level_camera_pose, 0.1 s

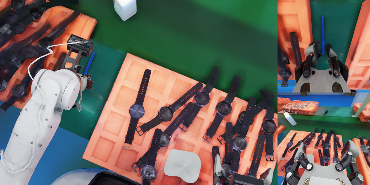R 256 972 18, 24 25 94, 97 1 -25, 120. L -169 1160 271, 13 93 35, 94 0 -35, 20. Camera 1181, 0 98 19, 100 0 0
R564743255524525594597501475120 L458790318513593535594500465020

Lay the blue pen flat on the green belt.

L458792318513593535594500465020
